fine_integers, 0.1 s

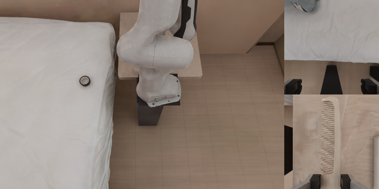R -25 -529 77, -1 5 -100, 0 -100 -5, 26. L 320 331 361, -2 0 -100, 3 -100 0, 78. Camera 47 38 936, -1 -36 -93, -100 1 0
-2523,-52854,7695,-30897,-49,124,2557,32023,33107,36118,31375,436,-378,7800

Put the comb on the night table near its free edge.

-6491,-52269,6379,-31280,-78,132,2120,32022,33107,36117,31375,436,-378,7800
